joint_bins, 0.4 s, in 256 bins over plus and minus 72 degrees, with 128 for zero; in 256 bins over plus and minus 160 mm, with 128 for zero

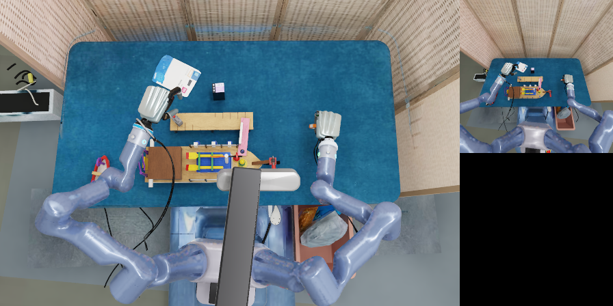R joints 35 -76 28 -100 -20 64 -67, 507 -293 143, 14 31 -94, 99 0 14, 11, tips -32 88 127, -29 123 128, -28 83 92, -42 84 79, -72 98 93. L joints -49 -59 -20 -104 58 55 8, 501 197 331, 19 -65 -74, 87 -23 43, 31, tips 17 80 124, 15 134 127, 15 85 84, 29 85 71, 58 99 87. Camera 167 9 1422, 17 1 -99, 6 -100 0

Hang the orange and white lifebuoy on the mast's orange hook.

142 127 121 104 119 151 105 0 128 128 128 128 128 128 128 128 128 128 128 128 128 128 128 128 128 128 128 128 128 128 94 128 128 128 128 128 128 128 128 128 128 128 128 128 128 128
